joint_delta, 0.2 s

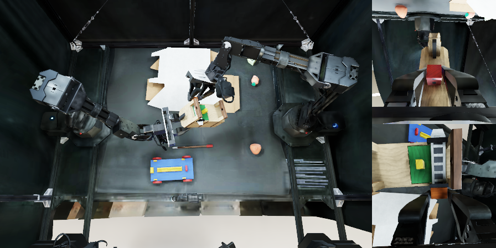R joints -19 6 -7 -141 -75 47, 17 -2 265, -48 44 -76, -17 80 58, 28. L joints -18 8 49 142 57 19, -38 7 166, 21 -97 -8, 98 21 0, 23. Camera -315 26 1022, 30 0 -95, 0 -100 0

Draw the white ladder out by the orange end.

R468529464502474483498 L501498500502500499477
